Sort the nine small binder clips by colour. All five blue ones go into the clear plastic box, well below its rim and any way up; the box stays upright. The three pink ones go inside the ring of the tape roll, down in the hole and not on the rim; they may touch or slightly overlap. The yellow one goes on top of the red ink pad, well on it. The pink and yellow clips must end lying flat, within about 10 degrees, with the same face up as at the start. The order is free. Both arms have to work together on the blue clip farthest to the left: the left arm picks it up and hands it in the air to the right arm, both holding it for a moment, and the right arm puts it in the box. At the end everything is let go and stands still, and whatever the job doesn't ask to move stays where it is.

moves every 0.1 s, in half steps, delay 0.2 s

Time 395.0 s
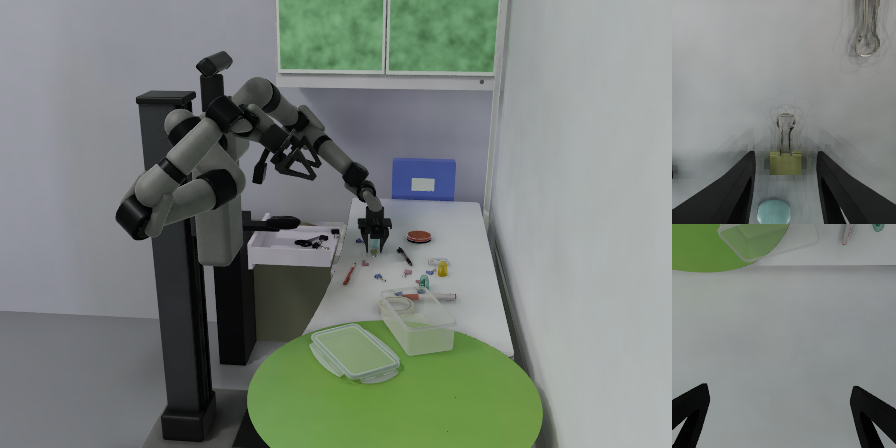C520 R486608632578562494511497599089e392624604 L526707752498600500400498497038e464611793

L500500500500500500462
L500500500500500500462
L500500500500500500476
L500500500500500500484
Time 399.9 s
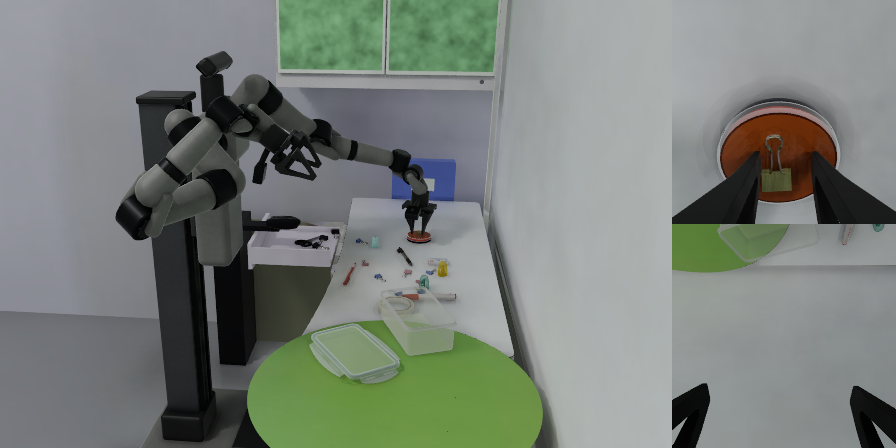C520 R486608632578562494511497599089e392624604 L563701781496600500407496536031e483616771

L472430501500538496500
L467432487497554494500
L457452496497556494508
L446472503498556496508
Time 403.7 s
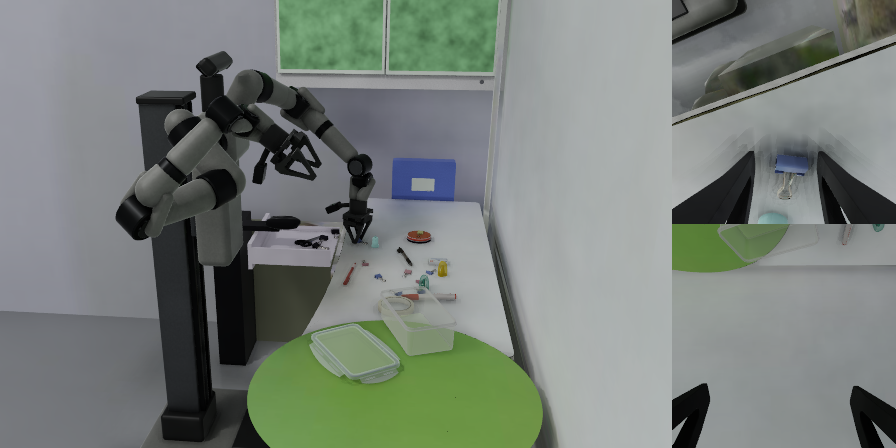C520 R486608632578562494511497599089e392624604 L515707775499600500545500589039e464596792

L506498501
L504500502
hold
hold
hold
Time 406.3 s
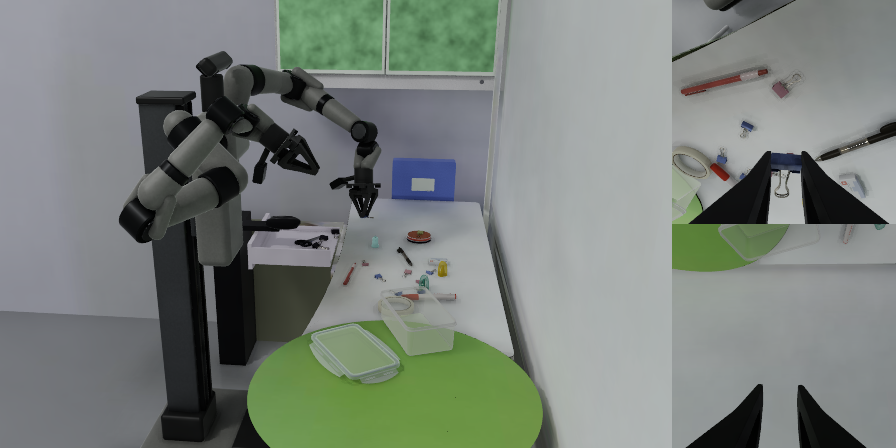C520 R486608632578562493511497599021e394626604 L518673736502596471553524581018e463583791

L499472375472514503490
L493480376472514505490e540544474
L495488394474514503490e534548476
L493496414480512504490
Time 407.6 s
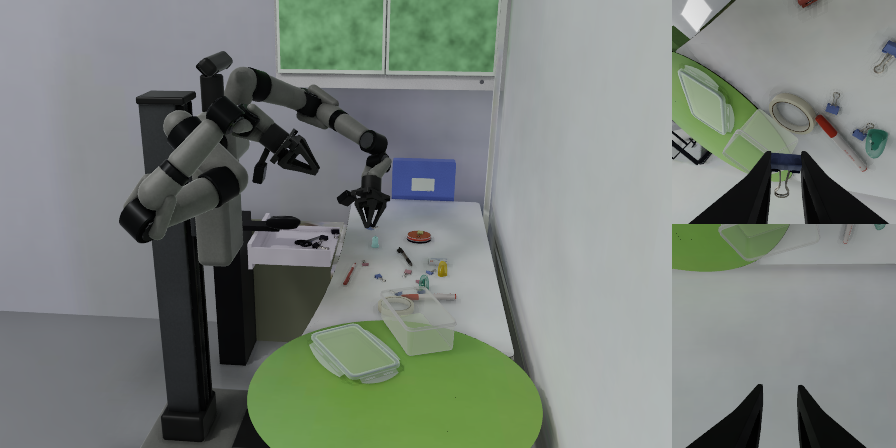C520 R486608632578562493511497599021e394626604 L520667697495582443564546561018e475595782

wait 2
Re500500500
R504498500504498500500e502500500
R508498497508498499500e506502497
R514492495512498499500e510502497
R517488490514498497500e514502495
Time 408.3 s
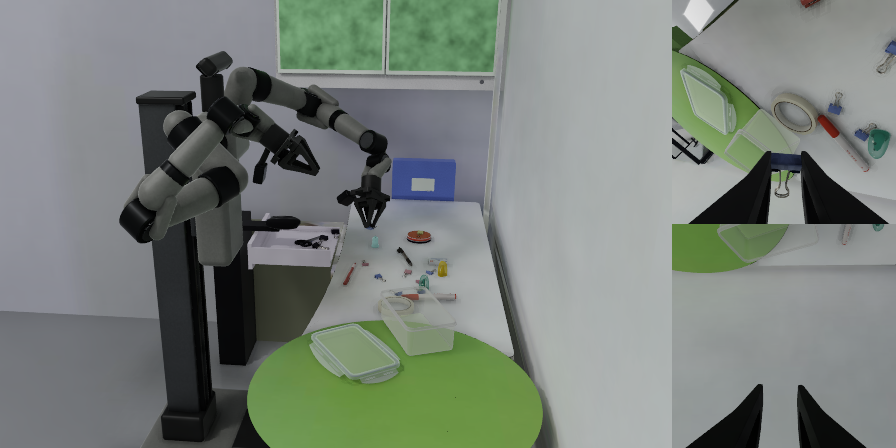C520 R487608632578562495510496599021e394626604 L520667697495582443564547561018e475595782

R523482488518498496500e518504494
R527482485520498496500e519504494
R530480483522498496500e521504494
R532480483526498495500e523506494
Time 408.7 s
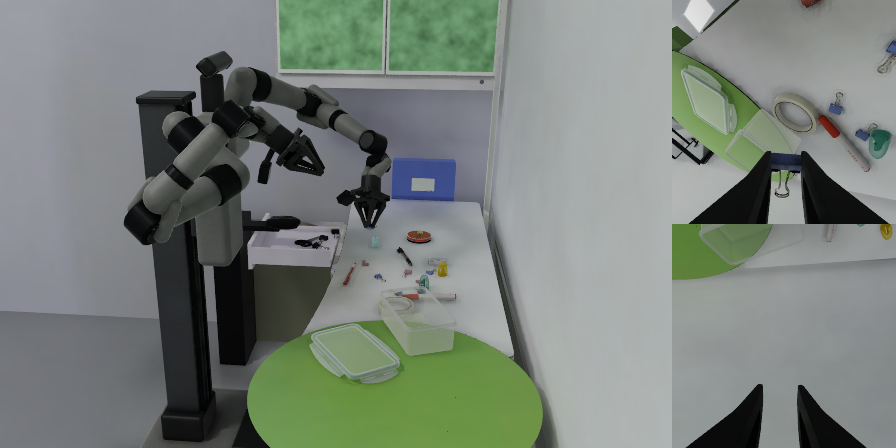C520 R490608631578563503507486599021e397627603 L520666697495582443564547561018e475595782

R537478484528498495500e525506493
R543476484529498493500e529504493
R545478483532496495500e531504493
R547480483532496497500e535504492
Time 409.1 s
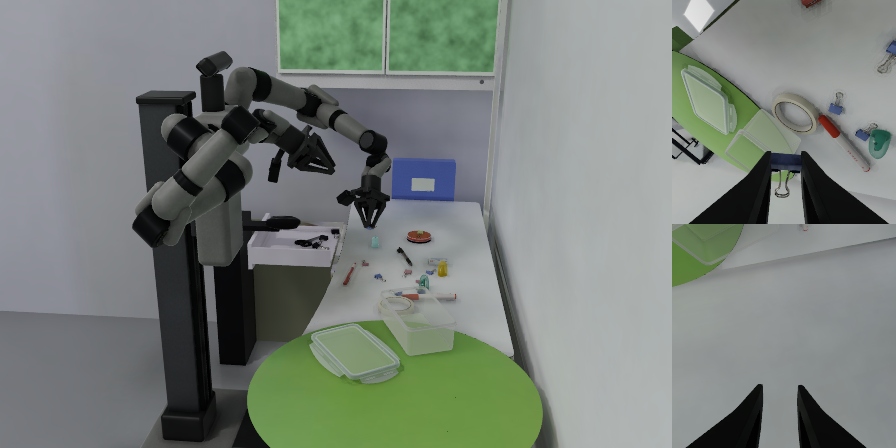C520 R497606629578560516504470595021e402628601 L520666697495582443564547561018e475595782

R551480487532494497500e539502492
R555480490534494497500e539500492
R557484492534494497500e542500494
R558488496532494499500e544498496
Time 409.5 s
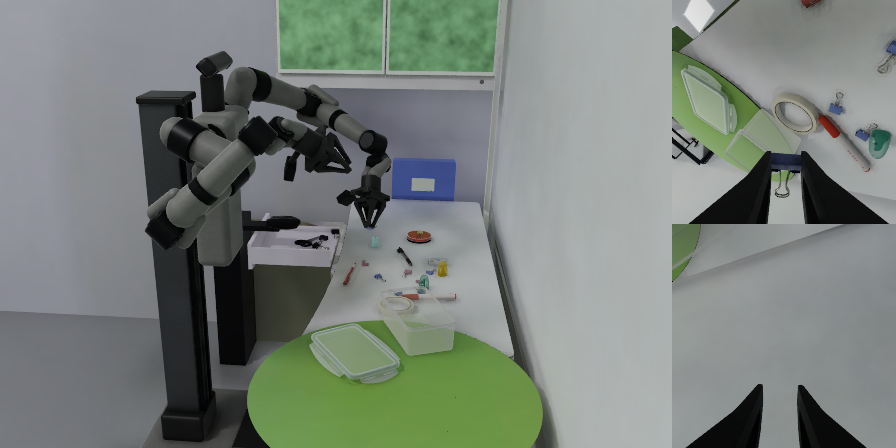C520 R506604628577555533499450587021e409629600 L520666697495582443564547561018e475595782

R561492504532492501500e546496495
R563492510532490501500e548492495
R562496516530490503500e548490497
R561500522528490503500e548490499
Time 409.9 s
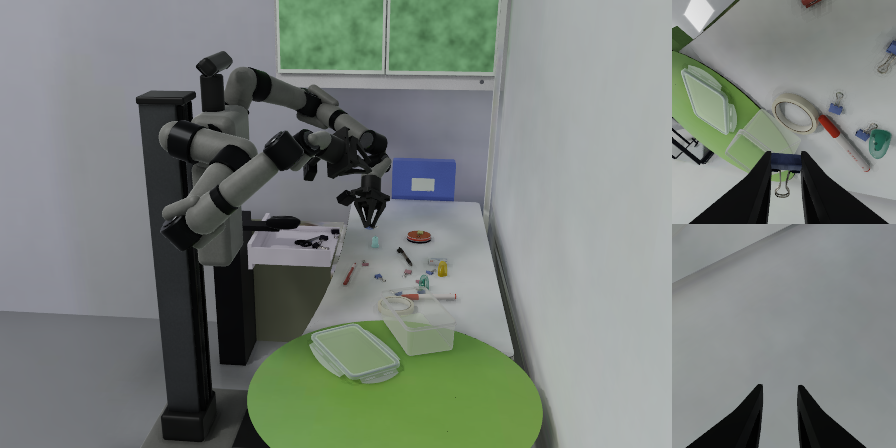C520 R517604630572548550494432573021e418628599 L520666697495582443564547561018e475595782

R561504530527490505500e548486501
R560510538525490508500e548484501
R555514545521488508500e547482503
R549518551519488508500e547480505
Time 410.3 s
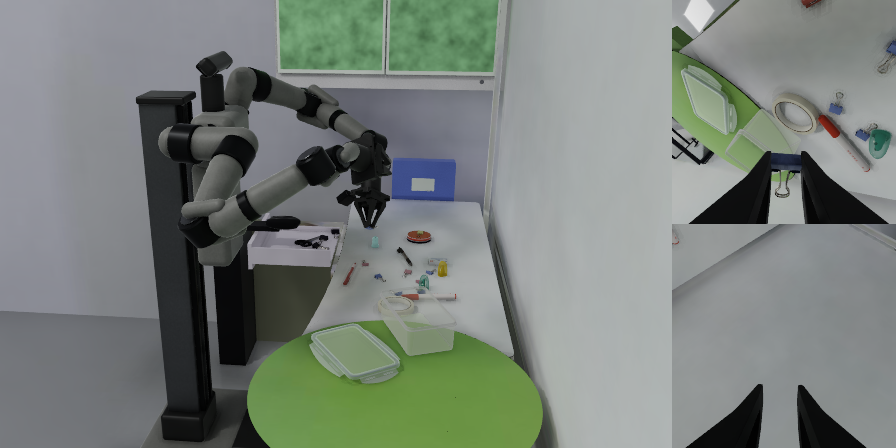C520 R528607637564540566492419558021e427626599 L520666697495582443564547561018e475595782

R546522556515488509500e545478505
R540526560513488509500e543474508
R533530563511488511500e541472508
R525534566507488511500e539472510
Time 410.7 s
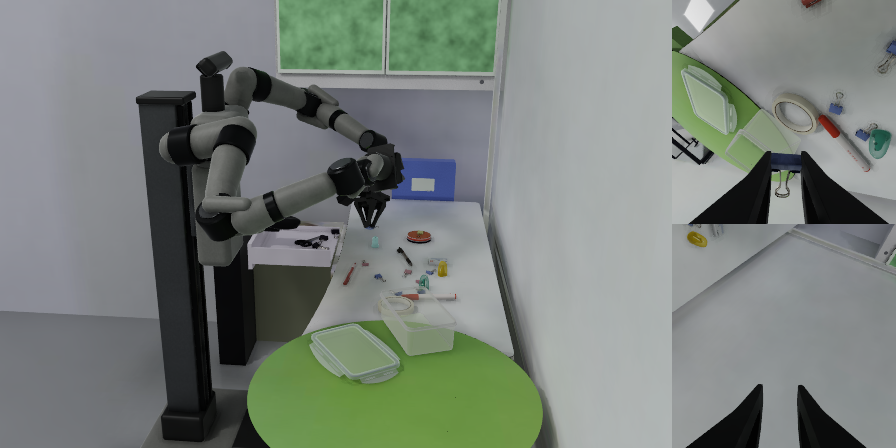C520 R536614650552537577493412547021e436622600 L520666697495582443564547561018e475595782

R519540564503488512500e537472510
R512542561501488510500e533470513
R506546558499490510500e531470511
R500548554497490510500e527470511
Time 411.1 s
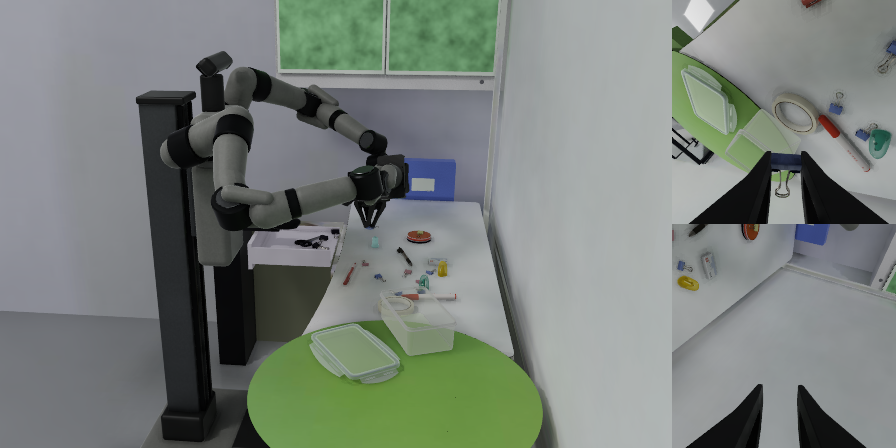C520 R539624665539538584497409542021e444617602 L520666697495582443564547561018e475595782

R493550549495490511500e525470513
R490550541493490509500e523470512
R487550533493492509500e521470512
R485550528491492507500e517470512
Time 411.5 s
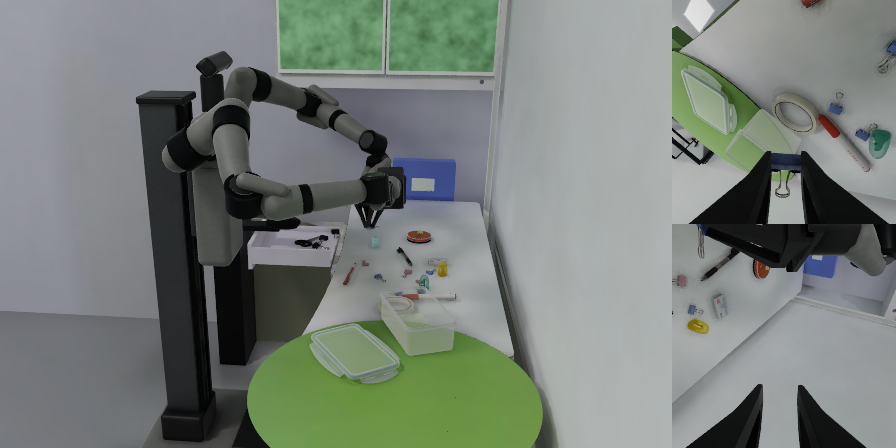C520 R536635677526544586501411545021e449612604 L520666697495582443564547561018e475595782

R484548520491492507500e515472511
R483544514490494505500e513476511
R485540508490496505500e509478509
R484538504490496503500e509480507
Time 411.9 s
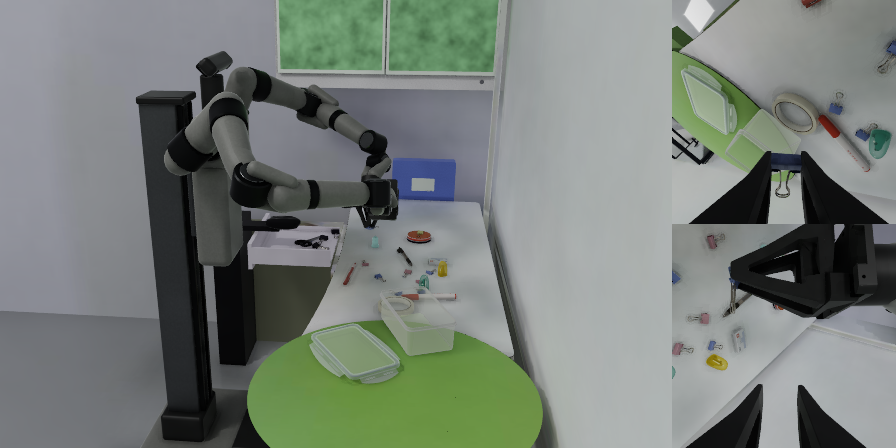C520 R530647684516550585504414550021e452606607 L520666697495582443564547561018e475595782

R490534499492496503500e509482507
R492528497494498501500e507484507
R494520497494498501500e505488506
R497514494e502492504
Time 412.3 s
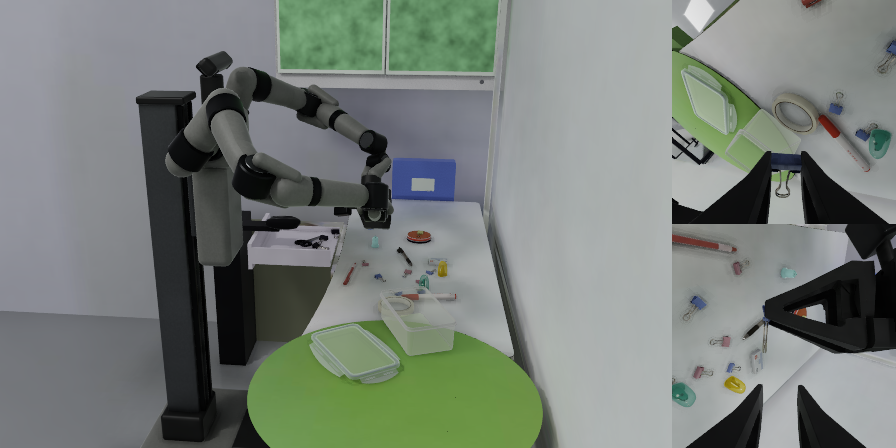C520 R525654685510555583505417555021e454603608 L520666697495582443564547561018e475595782

R505508493e502494502
R507506493e502498502
R509502493
R509502493
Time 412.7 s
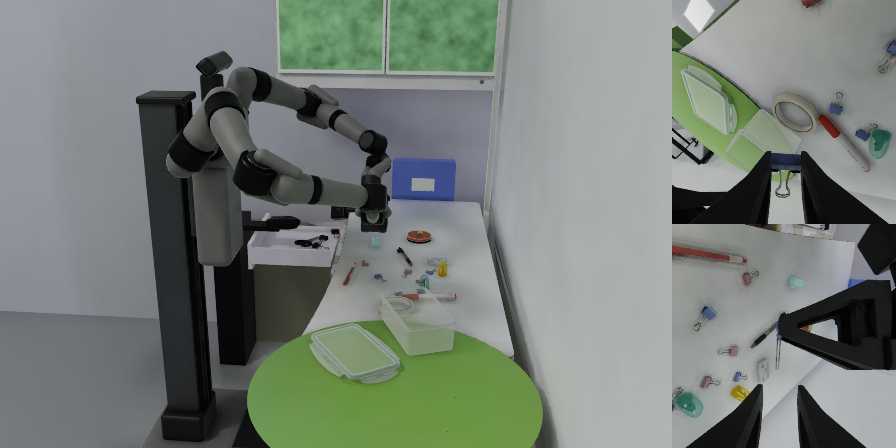C520 R522657686507558581504418557021e454601609 L520666697495582443564547561018e475595782

R510502495
R506502495
R504502496
hold
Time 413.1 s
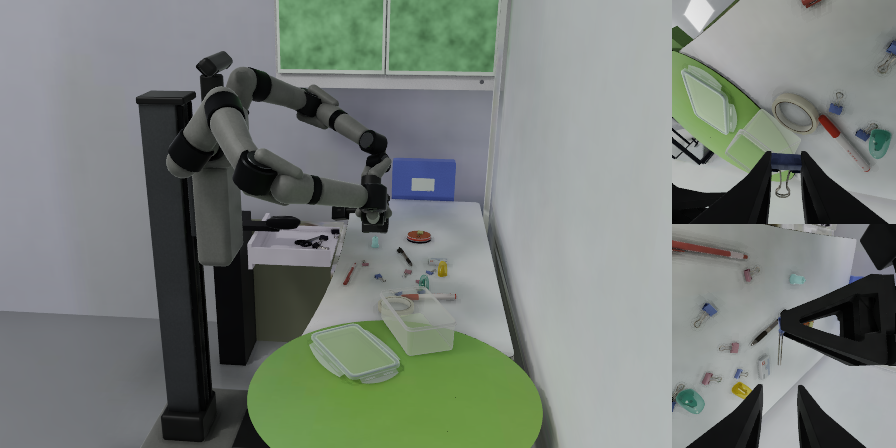C520 R523657685508558581504418557021e454601609 L520666697495582443564547561018e475595782

hold
R503506508
R503512514
R503524530
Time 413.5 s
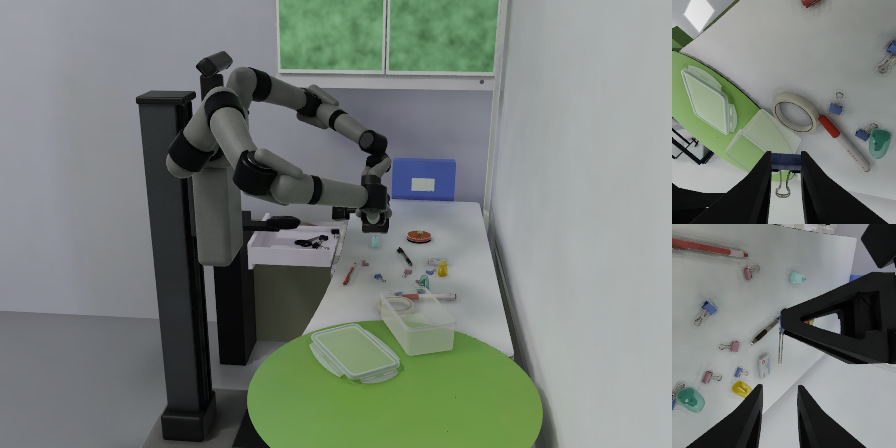C520 R524657685509558581504418557021e455601609 L520666697495582443564547561018e475595782

R500534540
R498536540
R499530532
R502520520
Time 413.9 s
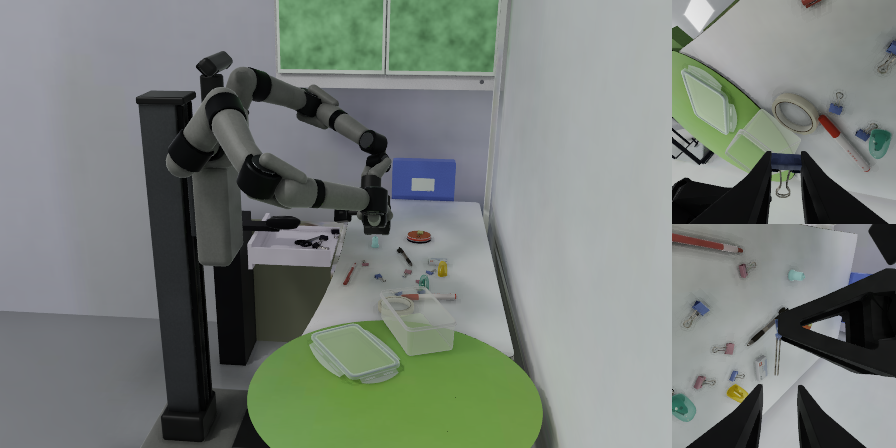C520 R525661691509557582504418557021e457604611 L520666697495582443564547561018e475595782

R499514514
R499510506496500502479
R498508500496500502479
R498504500498500502491
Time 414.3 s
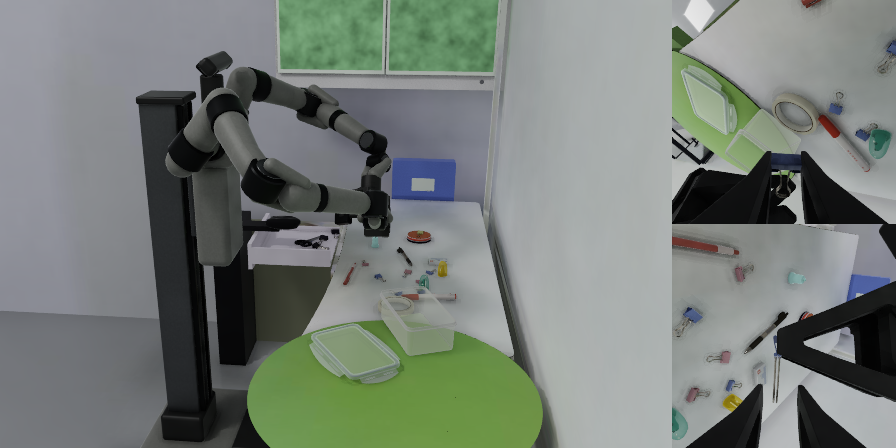C520 R525664695509557582504418557016e458607612 L520666697495582443564547561018e475595782

hold
R498504500
R498504500
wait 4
L500500500500500500515
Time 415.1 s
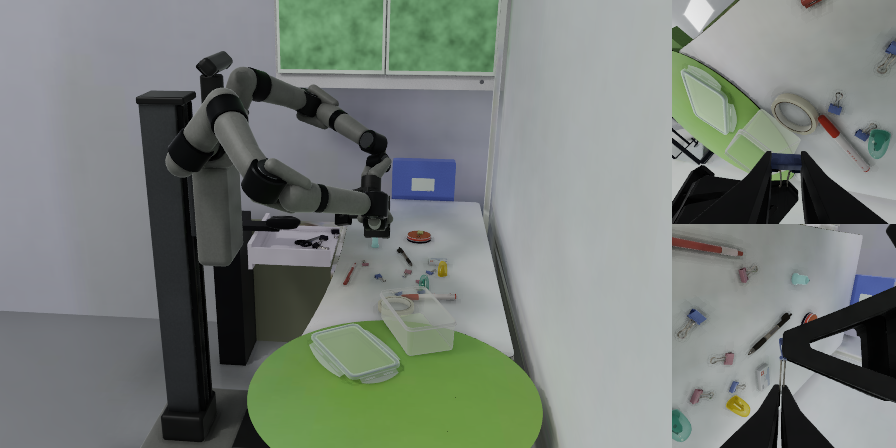C520 R525664695509558581505418558001e459607613 L520667697495582443564547561018e475595782

L502500500500498500515
L500500500500500500514
R498496502
R498496502
R498496502
